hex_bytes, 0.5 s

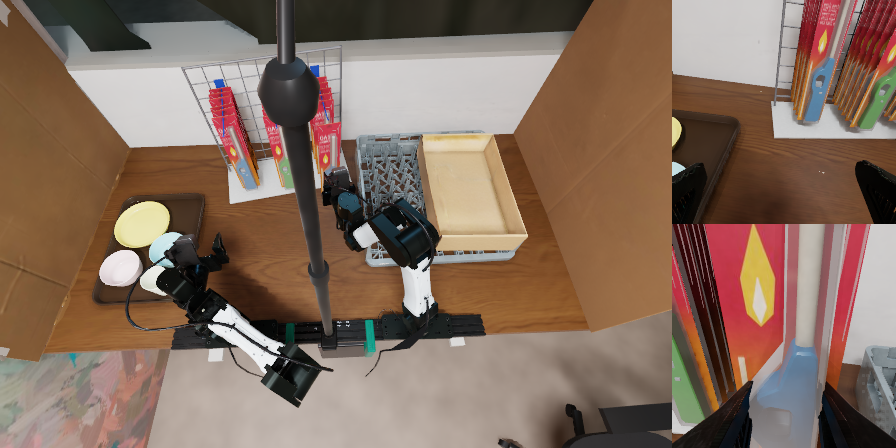R -22 793 630, -28 -2 96, 96 1 28, 37. L -372 776 393, -10 13 99, 99 -12 11, 91. Camera 976, -1 87 49, 100 1 0

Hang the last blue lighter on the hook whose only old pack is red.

8128308AE8068007F5FFF800800800800800800000
